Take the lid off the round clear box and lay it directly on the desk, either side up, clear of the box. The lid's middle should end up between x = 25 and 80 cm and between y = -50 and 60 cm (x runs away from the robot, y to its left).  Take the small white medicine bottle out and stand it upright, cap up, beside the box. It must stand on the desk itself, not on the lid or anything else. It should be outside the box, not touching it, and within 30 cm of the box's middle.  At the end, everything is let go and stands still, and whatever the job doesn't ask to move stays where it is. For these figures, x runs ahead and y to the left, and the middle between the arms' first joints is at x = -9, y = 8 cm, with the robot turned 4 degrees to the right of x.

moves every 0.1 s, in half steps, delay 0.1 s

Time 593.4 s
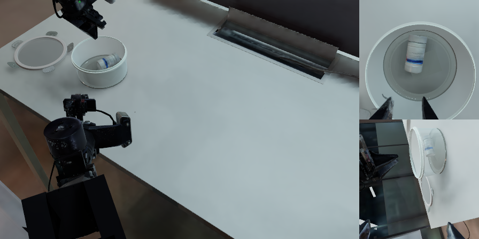C550 R445649388491526596492596474067 L439656458515597518574501433026

L521564517496522501509
L521554517497520500505
L518556517497516500506
L519558518497516500506
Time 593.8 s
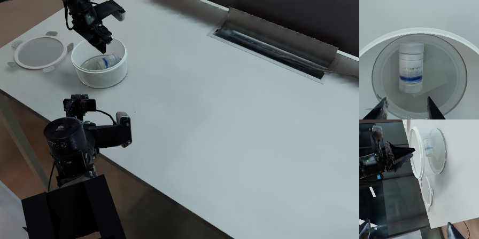C550 R445649388491526596492596474067 L441669460514598513566501425036

L516542511499510498500
L510542507499506498500
L513544510
L510542507
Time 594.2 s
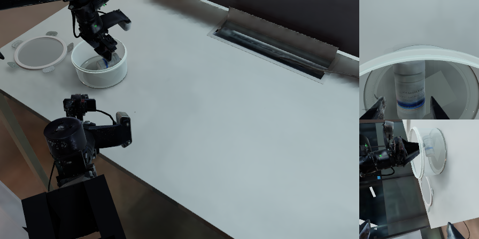C550 R445649388491526596492596474067 L444678462514598512562501421040

L506528501
L504506502500502497477
L504500502500502497477
L502500499500502497486
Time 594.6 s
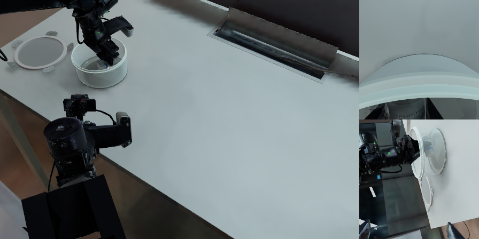C550 R445649388491526596492596474067 L444682463514598512562501421032

L502500499500500497486
L501500502500500497486
L499482498
L495466496
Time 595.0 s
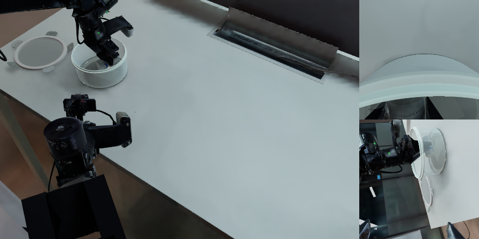C550 R445649388491526596492596474067 L444682463514598512562501421032

L488426491502502493490
L486392488507502487490
L494374492516502475490
L498380497521500469490
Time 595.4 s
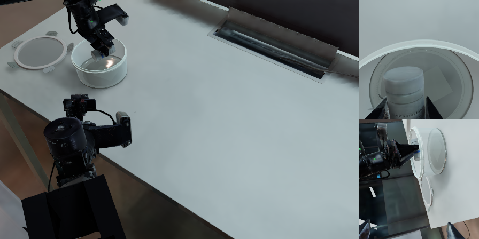C550 R445649388491526596492596474067 L443669461519597515561501421032

L504426502516502478490
L508466504509502488490
L504498502
hold
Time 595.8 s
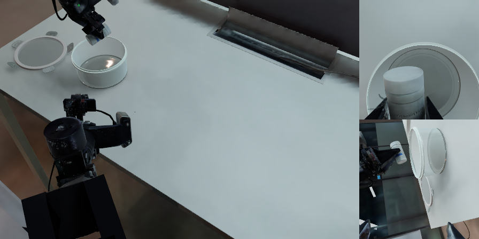C550 R445649388491526596492596474067 L442657462529593523562501421032

L504498499
L503498500
L503496500
L503496500
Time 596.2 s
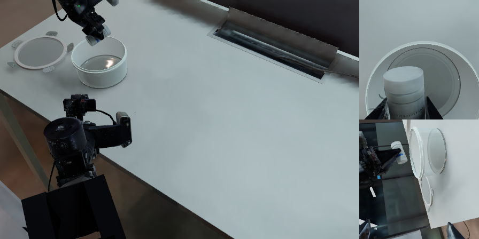C550 R445649388491526596492596474067 L442657462529593523562501421032

L504496502
L503496500
L503496500
L504496502
L504494502
L504494502
L504494502
L503494500
L503494500
L503496500
L503496500
L503496500
L503496500
L503496500
L503496500
L503496500
L503496500
L531492491507502487490
L561488484515504476490
L565484483515504473490
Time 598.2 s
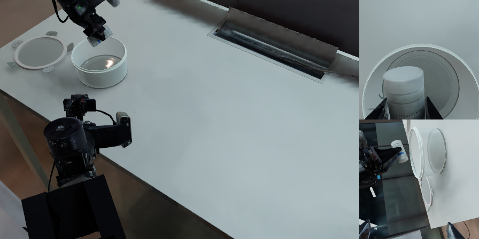C550 R445649388491526596492596474067 L444658461532592525561500421032

L570478487517504472490
L572480488520502470490
L560482492518500474490
L566484487518502471490
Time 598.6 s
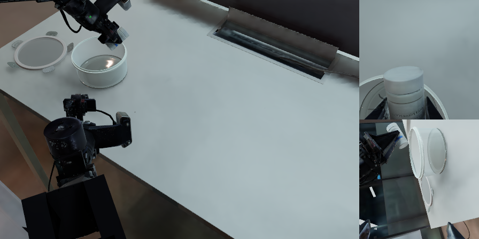C550 R445649388491526596492596474067 L457657457546583532558499419032

L572484488520502470490
L561486491518502474490
L566488490519502473490
L570492489521500469490
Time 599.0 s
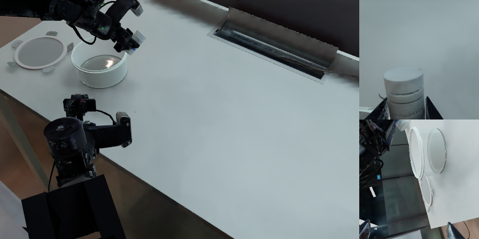C550 R445649388491526596492596474067 L469657453559571538556498417032

L560490492519500473490
L564494489517502472490
L568502491518502471490
L558504491516500475490
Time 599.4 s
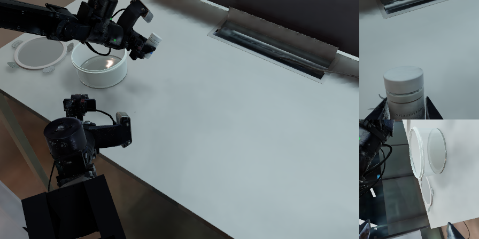C550 R445649388491526596492596474067 L480658450570557543554498416032

L560502487518500474490
L567498489521500469490
L558500491518500471490
L553512490518502471490
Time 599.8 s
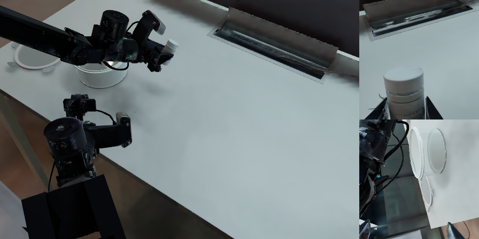C550 R445649388491526596492596474067 L490660447578543547552499415032

L552520493522502466490
L535518493518500474490
L522518493514500479490
L517510502515500476490
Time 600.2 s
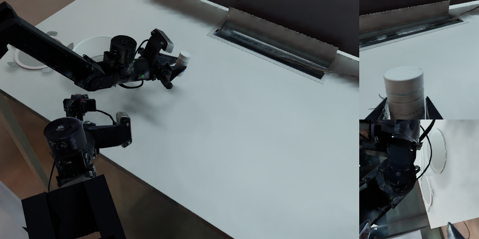C550 R445649388491526596492596474067 L499668444584527548550499413032

L514520502513500480490
L512518499509500483490
L510498500509500486490
L507494500507500490490
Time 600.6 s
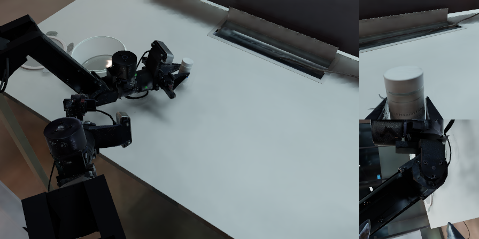C550 R445649388491526596492596474067 L502674444586515549549499413032

L506498501505500494490
L503504500504500495490
L502506499
L503504500504500495490
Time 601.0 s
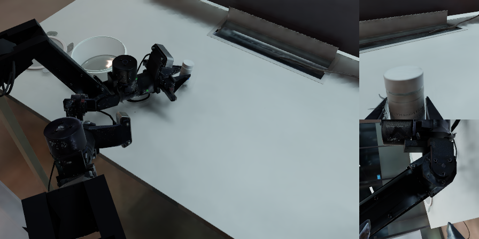C550 R445649388491526596492596474067 L502676444586512549549500413032

L503504500504500495490
L503502500504500495490
hold
L500492500
